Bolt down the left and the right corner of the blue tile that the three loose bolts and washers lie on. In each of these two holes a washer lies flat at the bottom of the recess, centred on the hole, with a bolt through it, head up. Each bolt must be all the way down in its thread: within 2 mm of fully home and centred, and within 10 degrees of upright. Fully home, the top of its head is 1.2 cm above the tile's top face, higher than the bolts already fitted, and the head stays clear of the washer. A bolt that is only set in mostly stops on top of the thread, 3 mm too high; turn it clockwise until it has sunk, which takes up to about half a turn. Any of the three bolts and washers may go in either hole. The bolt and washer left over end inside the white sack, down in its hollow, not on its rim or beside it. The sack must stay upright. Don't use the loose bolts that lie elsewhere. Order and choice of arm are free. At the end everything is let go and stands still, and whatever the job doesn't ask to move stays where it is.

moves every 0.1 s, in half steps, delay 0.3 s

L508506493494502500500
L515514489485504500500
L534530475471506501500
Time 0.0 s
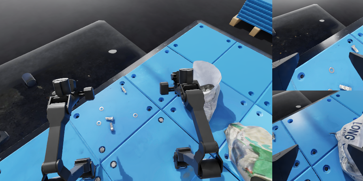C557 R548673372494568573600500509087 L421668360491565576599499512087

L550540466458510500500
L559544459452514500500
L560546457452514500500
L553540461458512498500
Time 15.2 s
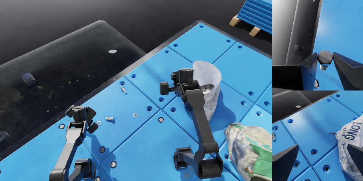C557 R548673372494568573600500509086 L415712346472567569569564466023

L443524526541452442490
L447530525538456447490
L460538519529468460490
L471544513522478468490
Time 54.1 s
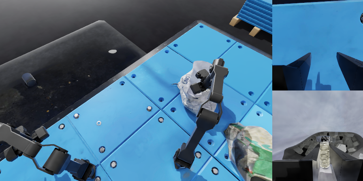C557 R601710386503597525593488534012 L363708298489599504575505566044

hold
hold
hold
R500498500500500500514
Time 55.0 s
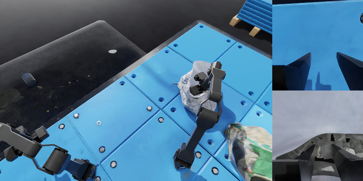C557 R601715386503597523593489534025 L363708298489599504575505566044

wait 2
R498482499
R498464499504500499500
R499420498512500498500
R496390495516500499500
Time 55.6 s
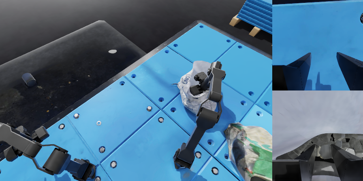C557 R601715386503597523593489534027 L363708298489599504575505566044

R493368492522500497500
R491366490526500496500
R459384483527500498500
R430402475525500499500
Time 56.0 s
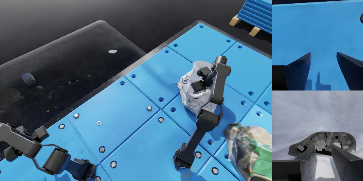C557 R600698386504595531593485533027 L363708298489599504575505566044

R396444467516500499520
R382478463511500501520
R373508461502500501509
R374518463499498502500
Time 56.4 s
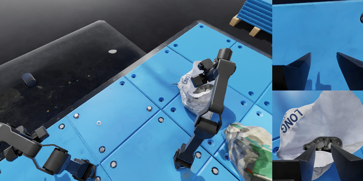C557 R590676383505588547593478530032 L363708298489599504575505566044

R374524465497494503500
R376530465494492502500
R377532467492488500500
R375534467492486500500
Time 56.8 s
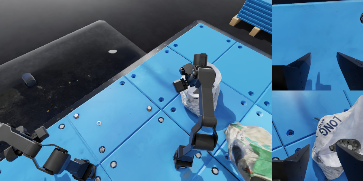C557 R565677375505587548592478531045 L363708298489599504575505566044

R375536467492484502500
R375538467492482502500
R377538467490480501500
R375540467490478501500
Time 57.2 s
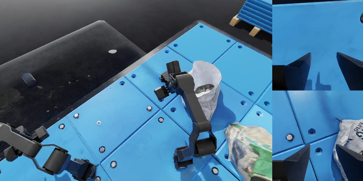C557 R540683368501590544589480540045 L363708298489599504575505566044

R375538469490478503500
R375538469492478502500
R375540469492476502500
R373540468492476502500
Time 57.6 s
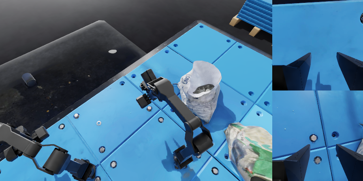C557 R515691361494592538583483554045 L363708298489599504575505566044

R373540468490476503500
R375540469490476503500
R375542469493474504500
R375544469494474506500
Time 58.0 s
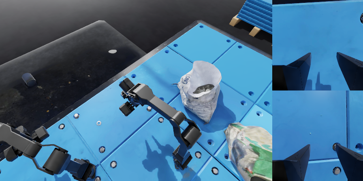C557 R490699355488594531573487567045 L363708298489599504575505566044

R375546467495474506500
R375546469495476506500
R378552470495476506500
R382554469495476506500
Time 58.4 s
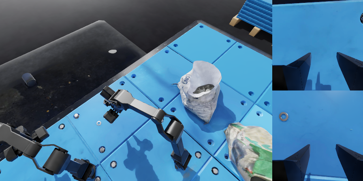C557 R466708348480595524561493579045 L363708298489599504575505566044

R402554474495480506500
R421554480497484503500
R453544491499490502500
R477532494
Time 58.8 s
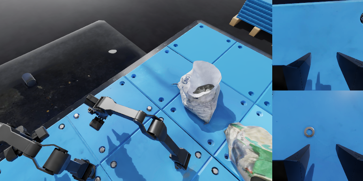C557 R443720342474595516547498588045 L363708298489599504575505566044

R493518498
R498506501
hold
hold
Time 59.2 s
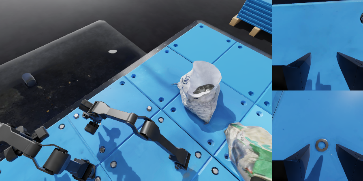C557 R434728340471595514542499591045 L363708298489599504575505566044

R498510501
R498522501
R499530502
R498530501
R500524500
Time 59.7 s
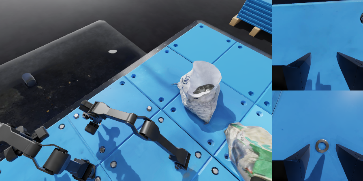C557 R434729340471595514542499591045 L363708298489599504575505566044

R500518500
R498512501500500500494
R500510500499500498494
R502508501499500498490
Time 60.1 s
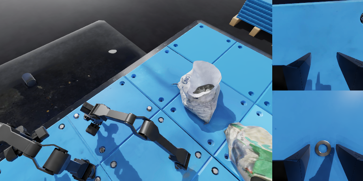C557 R434734340472595514542499591045 L363708298489599504575505566044

R501504502
R502504501500500500491
R502504499
R502504499499500498492
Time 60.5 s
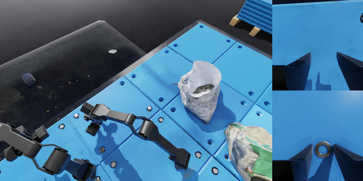C557 R434735340471595514542500591033 L363708298489599504575505566044

R502502499499500498493
R500502500500500500487
R502502499500500500488
R502502501499500498490
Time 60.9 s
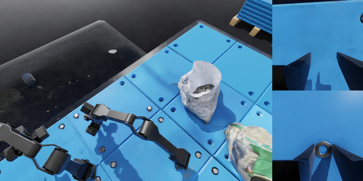C557 R434735340471595513542500591028 L363708298489599504575505566044

R502504499499500498491
R501502502500500500491
R502504501500500500491
hold
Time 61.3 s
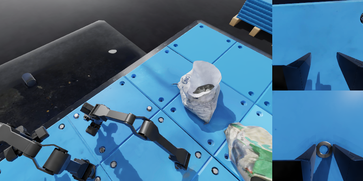C557 R433735340471595513542500591025 L363708298489599504575505566044

hold
hold
R505484503
R509466501499502498490
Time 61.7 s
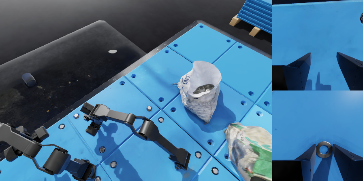C557 R433735340470595513542500591025 L363708298489599504575505566044

R534434508501508498490
R557406514504512499490
R587406524503518497490
R602416527503522497490
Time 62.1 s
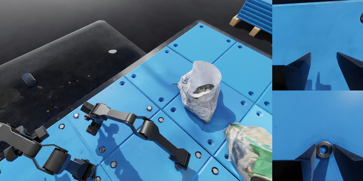C557 R436732340473595513542500591025 L363708298489599504575505566044

R613430528505524494490
R616436529506524494490
R618444531507524496490
R620448530507524496490
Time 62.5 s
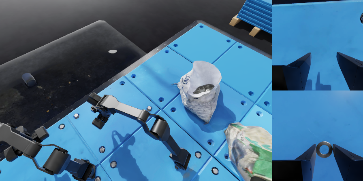C557 R452714345477595519553496585025 L363708298489599504575505566044

R623452531508524498490
R625454531508526498490
R626458530508526498490
R625458531510524497490
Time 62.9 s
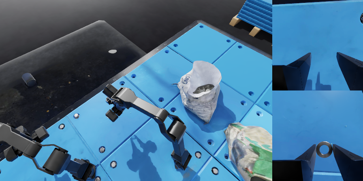C557 R476703351484595526566491574025 L363708298489599504575505566044

R626458530510524497490
R625460531510524497490
R626460530510524497490
R625460531510522499490
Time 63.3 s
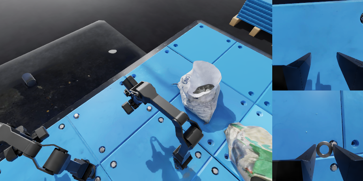C557 R500695357491594534578486561025 L363708298489599504575505566044

R626460530510520499490
R624460529510518499490
R624462529510518499490
R625460531510516499490
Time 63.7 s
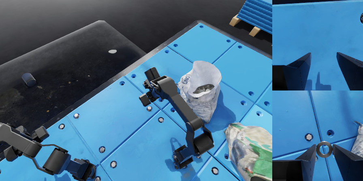C557 R526687364498591541586481546025 L363708298489599504575505566044

R625462533510514497490
R625464533508512498490
R625468533506508498490
R626472535506504498490
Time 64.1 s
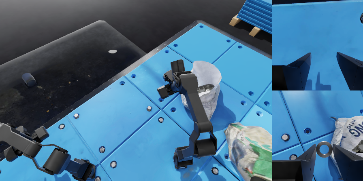C557 R551680370504589546591478534025 L363708298489599504575505566044

R626480537502502499490
R626488537
R617522533491500499490
R608550532485500498490
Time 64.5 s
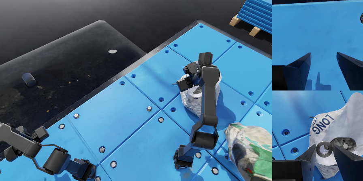C557 R576675378507587549593477529025 L363708298489599504575505566044

R566592524477500501490
R534616515473500502490
R509622510476500503490
R508612506480500502490
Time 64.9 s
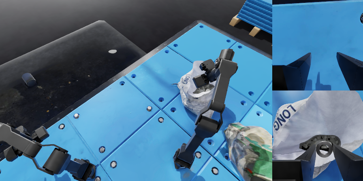C557 R600685384506592540593481531025 L363708298489599504575505566044

R506590505486500502490
R505572503490500501490
R502546501
R502526501
